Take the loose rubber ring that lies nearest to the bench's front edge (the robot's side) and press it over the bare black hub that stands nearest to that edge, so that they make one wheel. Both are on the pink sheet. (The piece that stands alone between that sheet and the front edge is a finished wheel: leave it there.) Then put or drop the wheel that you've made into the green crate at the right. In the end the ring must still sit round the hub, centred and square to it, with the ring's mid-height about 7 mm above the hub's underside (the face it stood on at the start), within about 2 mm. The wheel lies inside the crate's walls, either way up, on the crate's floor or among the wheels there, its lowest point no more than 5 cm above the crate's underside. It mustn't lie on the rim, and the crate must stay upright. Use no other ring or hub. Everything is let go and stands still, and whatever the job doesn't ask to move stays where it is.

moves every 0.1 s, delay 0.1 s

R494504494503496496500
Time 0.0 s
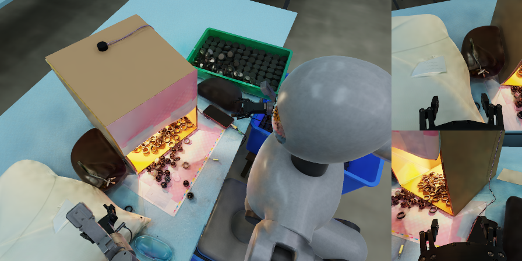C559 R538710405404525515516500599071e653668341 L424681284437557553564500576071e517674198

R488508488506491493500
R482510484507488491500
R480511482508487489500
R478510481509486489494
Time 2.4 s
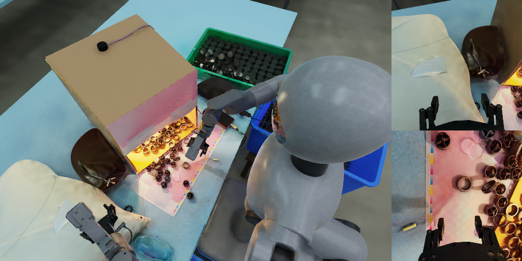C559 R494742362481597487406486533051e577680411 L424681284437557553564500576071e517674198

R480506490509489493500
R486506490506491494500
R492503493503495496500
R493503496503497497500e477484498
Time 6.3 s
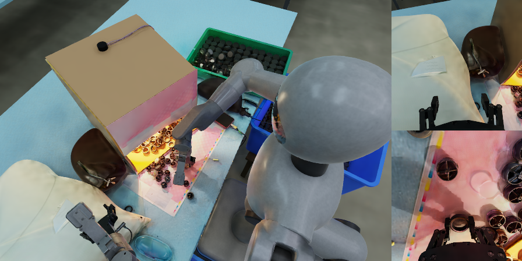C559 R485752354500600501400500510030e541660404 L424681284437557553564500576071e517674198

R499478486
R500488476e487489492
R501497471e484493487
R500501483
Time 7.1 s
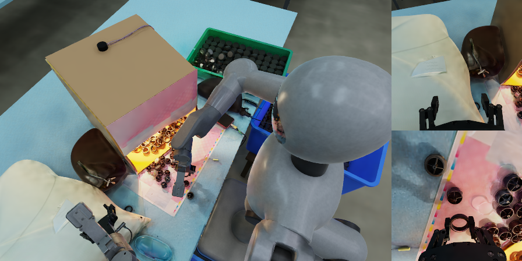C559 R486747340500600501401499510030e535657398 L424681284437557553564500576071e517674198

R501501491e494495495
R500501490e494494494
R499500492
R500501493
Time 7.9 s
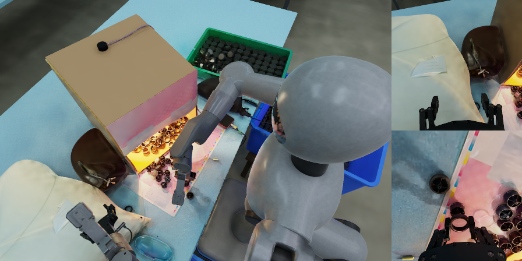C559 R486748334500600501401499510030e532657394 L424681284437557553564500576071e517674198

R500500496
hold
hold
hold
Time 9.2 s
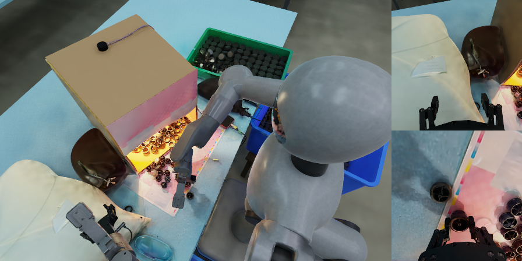C559 R486752332500600500401500511030e532660392 L424681284437557553564500576071e517674198

R500506501
R500505500
R500505500
R500505500
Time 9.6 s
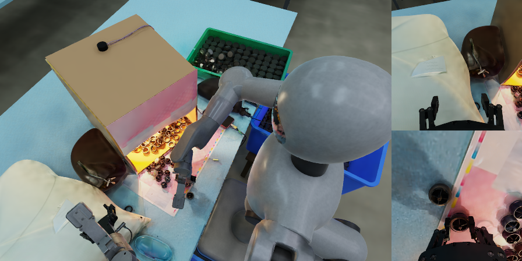C559 R486754332500600500401500511030e532661392 L424681284437557553564500576071e517674198

R500504501
R500504501
R500504501
R500500500
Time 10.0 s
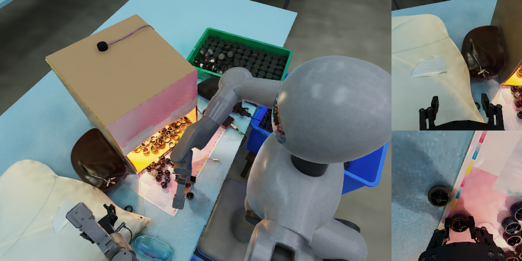C559 R486754332500600500401500510030e532661392 L424681284437557553564500576071e517674198

hold
R500500500
hold
R501494501
R501488501
R500477501
R499470502
R497479502
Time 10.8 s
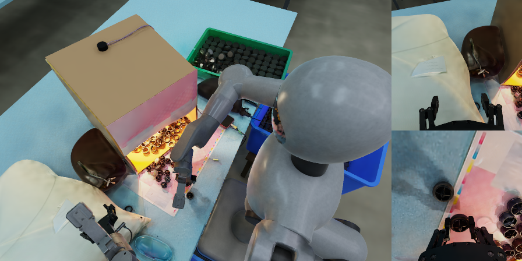C559 R487747332500600500401500510030e531658393 L424681284437557553564500576071e517674198

R498493502
hold
hold
R506498510
R512496519
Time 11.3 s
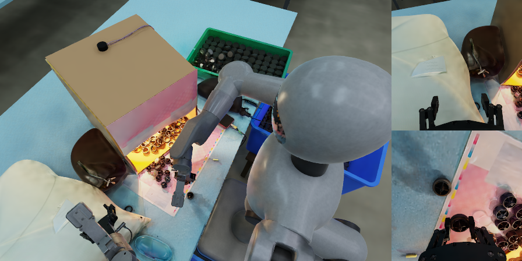C559 R487745333500600500400500510030e532655396 L424681284437557553564500576071e517674198

R515494527
R517493529
R518492531
R518492531
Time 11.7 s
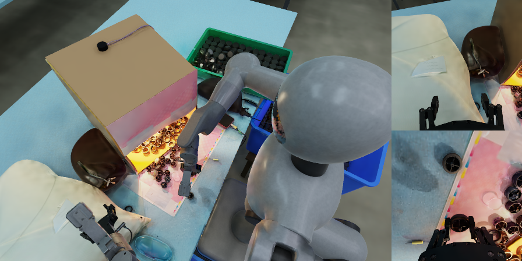C559 R494742344500600500401500510030e539653405 L424681284437557553564500576071e517674198

R518492531
R519492531
R519492531
R518492531e527482520
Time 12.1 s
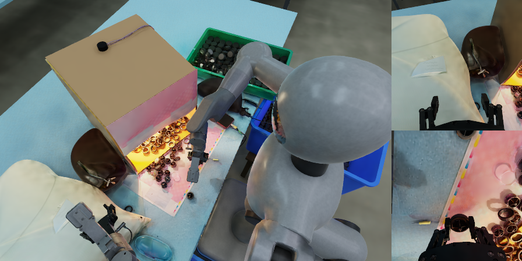C559 R501739356500600500401500510030e549648414 L424681284437557553564500576071e517674198

R518493531e528481519
R518492532
R518492531
R518492531
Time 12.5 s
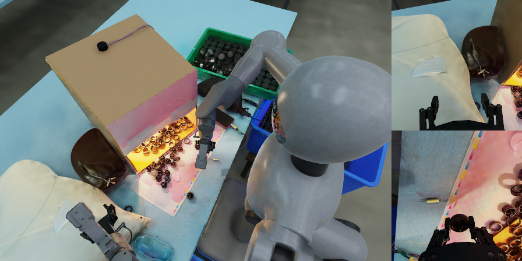C559 R508736368500600500401500510030e561642421 L424681284437557553564500576071e517674198

R519492531
R519492531
R519492530
R519492530
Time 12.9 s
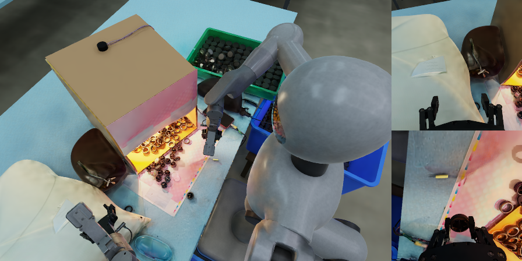C559 R516733380500600500400500510030e575638426 L424681284437557553564500576071e517674198

R519493530
R518493531
R519493531
R519493531
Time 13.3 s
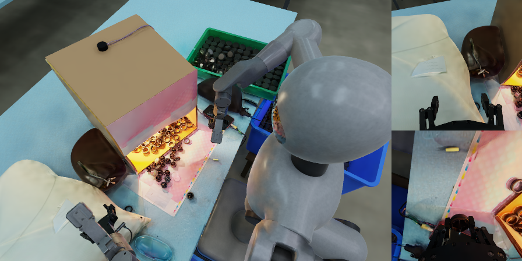C559 R523730392500600500400500510030e589635427 L424681284437557553564500576071e517674198

R519494530
R519495530
R519495530
R519495531
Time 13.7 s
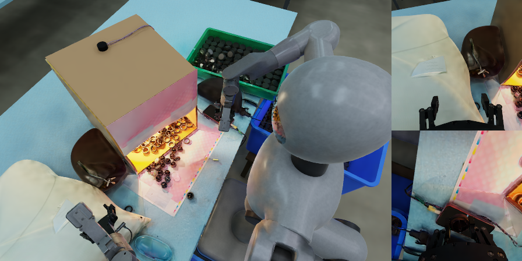C559 R531728403500600500400500509030e603635426 L424681284437557553564500576071e517674198

R519496532
R519496531
R519496531
R519496531
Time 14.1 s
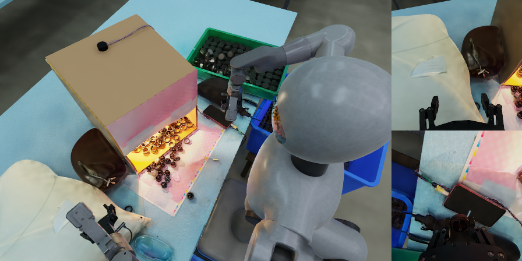C559 R539727416500600500400500509030e615636423 L424681284437557553564500576071e517674198

R519497532
R519497532
R519497532
R519498532
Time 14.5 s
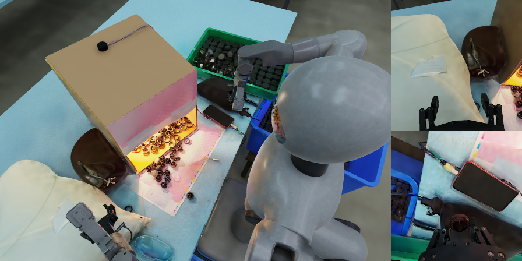C559 R546726428500600500400500509030e623637419 L424681284437557553564500576071e517674198

R519498532
R519498532
R519499532
R520500532
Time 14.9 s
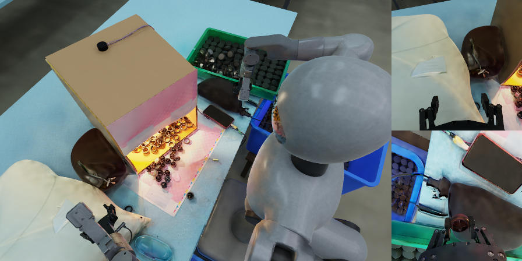C559 R554725440500600500400500509030e627637417 L424681284437557553564500576071e517674198

R520500531e504493498
R520499531e502491499
R523501530
R522502530
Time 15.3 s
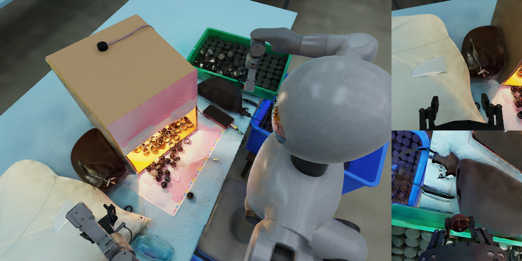C559 R561725452500600500400500509030e629636416 L424681284437557553564500576071e517674198

R521501531
R521500532
R520500531
R519500530
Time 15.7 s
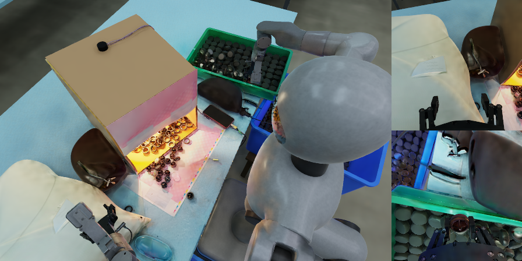C559 R569725465499600500401499510030e628636416 L424681284437557553564500576071e517674198

R520501530
R520501531e489496507
R520503531e486497508
R521507529
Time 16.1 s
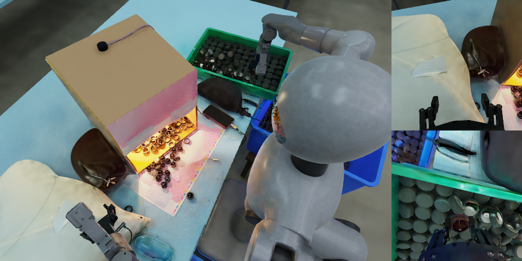C559 R576725477499600501401499510030e624636418 L424681284437557553564500576071e517674198

R520513527
R517517526
R515522520
R512522514
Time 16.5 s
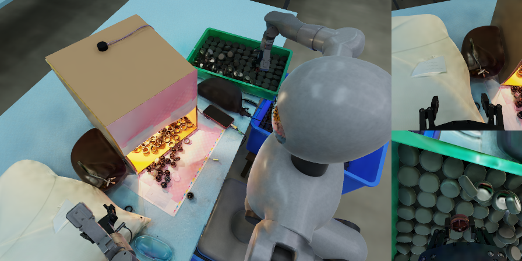C559 R582731488498600501401498510030e618637421 L424681284437557553564500576071e517674198

R509519509
R506511505
R504510503
R503511502
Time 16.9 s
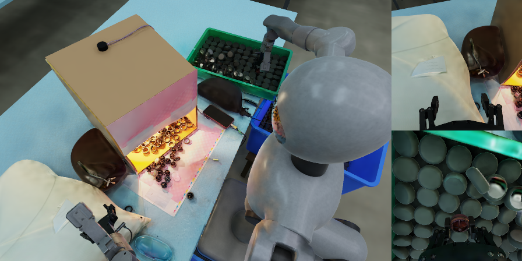C559 R585737490499600501401499511030e613639423 L424681284437557553564500576071e517674198

R503511501
R503509501
R502508501
R502508500
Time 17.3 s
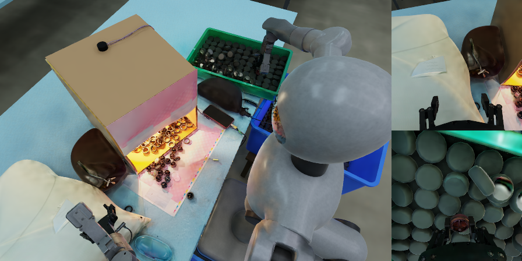C559 R585741491499600501401499511030e611640424 L424681284437557553564500576071e517674198

R502507500
R502507501
R502506501
R502503500
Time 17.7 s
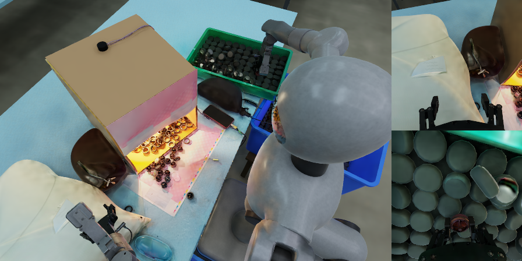C559 R585743492499600501401499510030e609641424 L424681284437557553564500576071e517674198

hold
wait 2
R501501499499500499517
R501501500499500499517
R499500500500500500515
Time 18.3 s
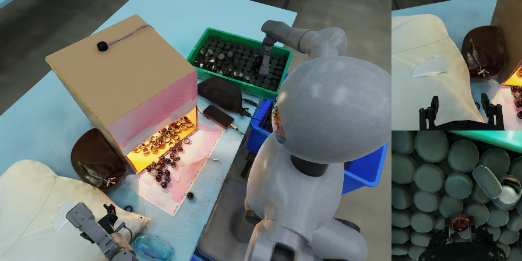C559 R586743492500600500401500510042e609641425 L424681284437557553564500576071e517674198

hold
hold
hold
hold
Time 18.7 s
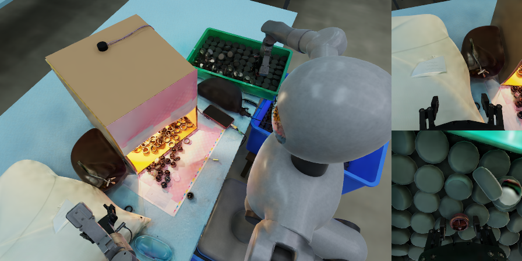C559 R586743491500600500401500510045e609641424 L424681284437557553564500576071e517674198

R500490500
R500480500
R499467500
R497460500
R496463501
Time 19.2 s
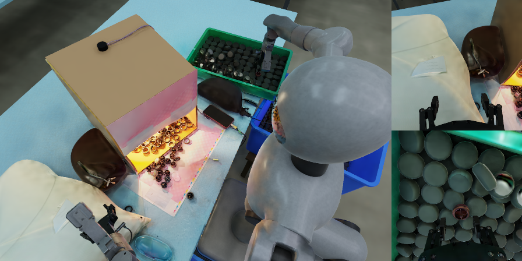C559 R587732491501600500401501511045e613639423 L424681284437557553564500576071e517674198

R496470501
R498484500
R499495500
R500500500
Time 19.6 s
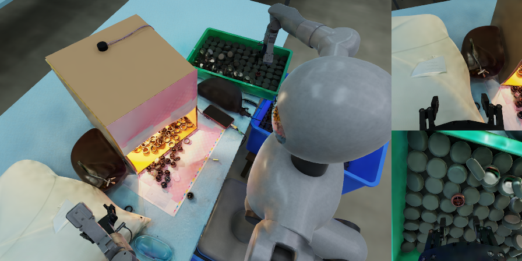C559 R586725491500600500401500511045e616637422 L424681284437557553564500576071e517674198

hold
hold
hold
hold
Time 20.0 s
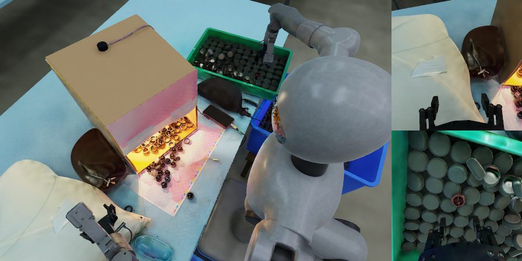C559 R586725492500600500401500511045e616637422 L424681284437557553564500576071e517674198

hold
hold
hold
hold
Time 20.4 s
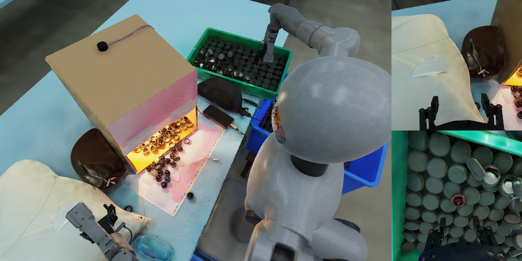C559 R586725492500600500401500511045e616637422 L424681284437557553564500576071e517674198

hold
hold
hold
hold
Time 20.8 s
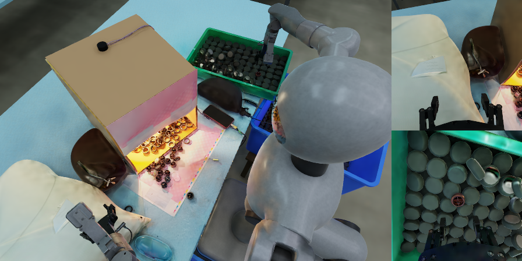C559 R586725491500600500401500510045e616637422 L424681284437557553564500576071e517674198

done
